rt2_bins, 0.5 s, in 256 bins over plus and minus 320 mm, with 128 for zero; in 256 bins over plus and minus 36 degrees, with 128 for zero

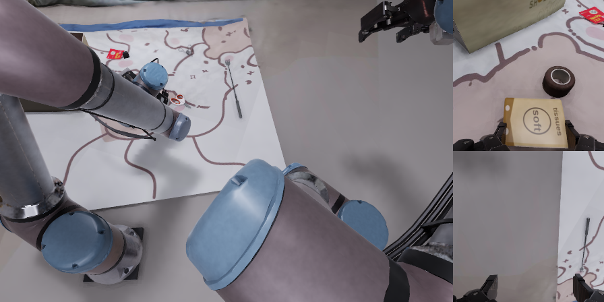R 379 -366 421, 47 2 -88, 0 100 2, 88. L 541 325 25, 36 47 -80, 80 -60 1, 69. Camera -103 20 741, 51 -6 -86, -5 -100 4

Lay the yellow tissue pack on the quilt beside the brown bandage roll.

0 128 128 128 128 128 128 0 128 128 129 129 128 128 0
